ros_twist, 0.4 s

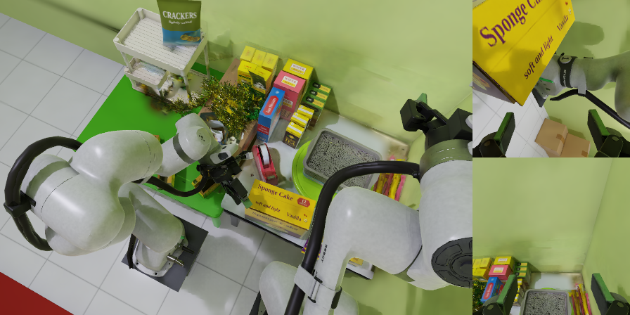R 370 -290 741, 91 0 -42, 0 -100 0, 91. L 181 8 203, -39 -79 -47, -18 -43 88, 91. Camera -68 -78 1239, 35 17 -92, 43 -90 0

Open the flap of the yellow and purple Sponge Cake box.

right_twist: {linear: {x: 0.000, y: 0.000, z: 0.000}, angular: {x: 0.00, y: 0.00, z: 0.00}}
right_gripper: {position: 0.091}
left_twist: {linear: {x: 0.001, y: -0.001, z: -0.001}, angular: {x: 0.00, y: -0.01, z: 0.00}}
left_gripper: {position: 0.091}
